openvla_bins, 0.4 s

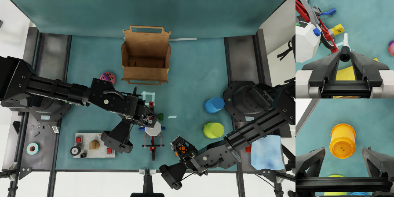R 154 226 668, 1 20 98, -65 -74 16, 65. L -44 55 579, -2 18 98, -90 -43 6, 17. Camera 784, 0 -21 -98

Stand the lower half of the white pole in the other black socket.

128 128 128 128 128 128 254 101 155 125 127 132 147 0
